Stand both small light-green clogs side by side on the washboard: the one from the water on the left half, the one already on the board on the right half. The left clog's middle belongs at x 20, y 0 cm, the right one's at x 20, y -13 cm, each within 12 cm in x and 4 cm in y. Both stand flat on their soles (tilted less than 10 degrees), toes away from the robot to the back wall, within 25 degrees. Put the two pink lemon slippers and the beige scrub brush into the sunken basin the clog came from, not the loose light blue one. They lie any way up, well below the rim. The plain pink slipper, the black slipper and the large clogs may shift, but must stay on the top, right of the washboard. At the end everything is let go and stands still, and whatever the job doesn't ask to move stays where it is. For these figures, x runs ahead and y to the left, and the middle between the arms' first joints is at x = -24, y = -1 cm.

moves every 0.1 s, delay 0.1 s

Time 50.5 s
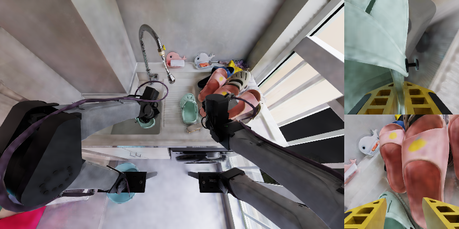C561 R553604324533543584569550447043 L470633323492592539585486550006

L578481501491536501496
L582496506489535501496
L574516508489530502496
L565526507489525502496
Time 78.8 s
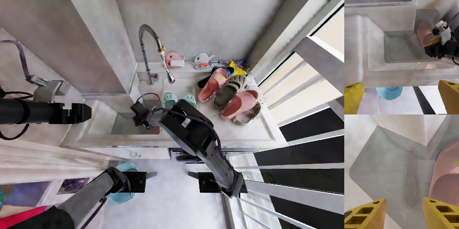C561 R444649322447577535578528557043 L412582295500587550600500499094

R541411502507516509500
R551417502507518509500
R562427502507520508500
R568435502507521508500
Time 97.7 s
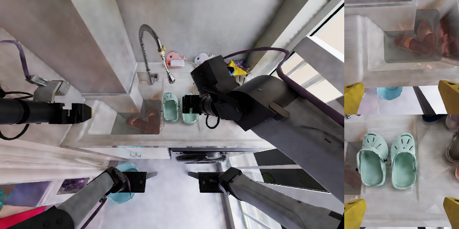C561 R527587307499583556600500502093 L412582295500587550600500499094

R501502500
hold
hold
hold
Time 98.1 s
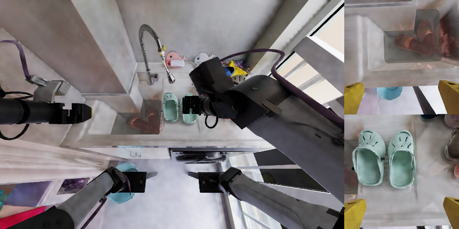C561 R527588307501583555600498501093 L412582295500587550600500499094

hold
hold
hold
hold
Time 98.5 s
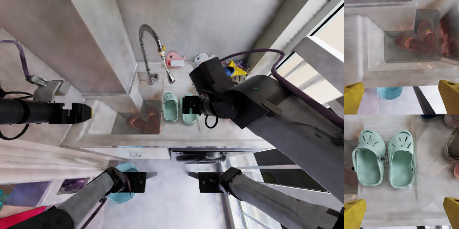C561 R527588307501583555600498501093 L412582295500587550600500499094

hold
hold
hold
hold
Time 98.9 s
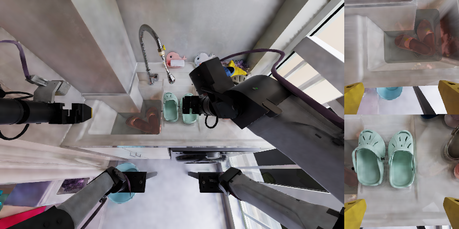C561 R527588307501583555600498501093 L412582295500587550600500499094

hold
hold
hold
hold
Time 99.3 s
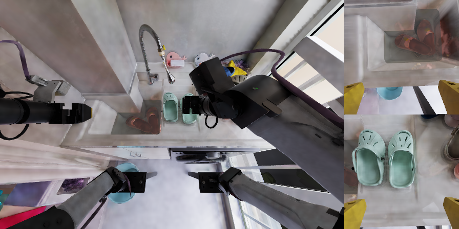C561 R527588307501583555600498501093 L412582295500587550600500499094

done
